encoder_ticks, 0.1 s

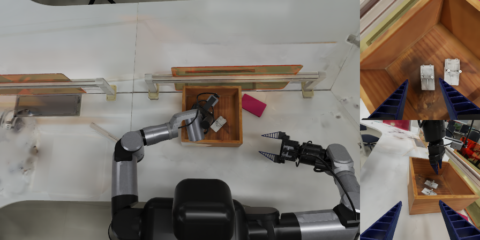R joints -20 -91 51 -81 2 -69 -53, 312 -302 233, 25 91 -34, 96 -17 24, 71. L joints -81 26 -77 -78 50 59 47, 493 -59 142, 48 -24 -85, -61 -78 -12, 61. Camera 139 -10 1406, 24 6 -97, 1 -100 -6
1825,1012,2629,1131,2076,1265,1441,71,1124,2339,1169,1160,2620,2718,2581,61

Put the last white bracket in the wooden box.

1825,1012,2629,1131,2076,1265,1441,72,1089,2370,1221,1106,2656,2784,2595,62
